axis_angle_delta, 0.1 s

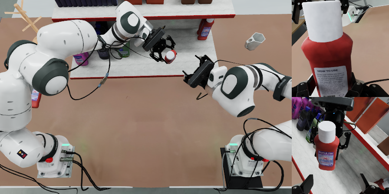R 365 -197 312, 83 39 -39, 55 -59 59, 89. L 441 -119 250, -41 -70 -58, -54 70 -46, 65. Camera -94 15 1044, 36 0 -93, 0 -100 0

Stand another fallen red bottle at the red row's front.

right position: -1.9 1.9 2.3; rotation: 0.94 -0.15 0.30 9.9; gripper: 8.8
left position: -0.5 -0.8 2.1; rotation: -0.78 0.62 -0.10 3.2; gripper: 2.6
